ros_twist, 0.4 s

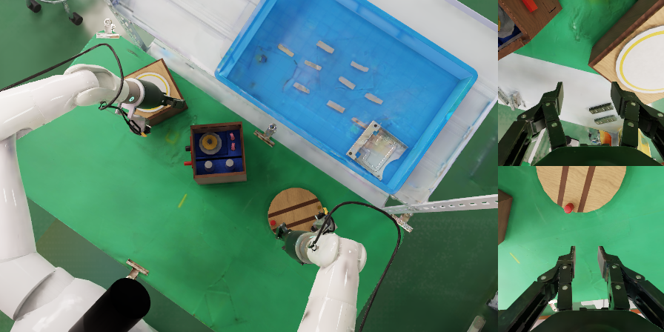R 394 -206 189, -6 20 -98, -33 -93 -17, 28. L 532 289 163, 34 -10 -94, -21 96 -18, 59. Camera 329 -141 1539, 13 10 -99, 60 -80 0

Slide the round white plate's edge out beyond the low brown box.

right_twist: {linear: {x: 0.000, y: 0.000, z: 0.000}, angular: {x: 0.00, y: 0.00, z: 0.00}}
right_gripper: {position: 0.030}
left_twist: {linear: {x: -0.004, y: 0.119, z: -0.029}, angular: {x: 0.22, y: -0.08, z: -0.40}}
left_gripper: {position: 0.060}
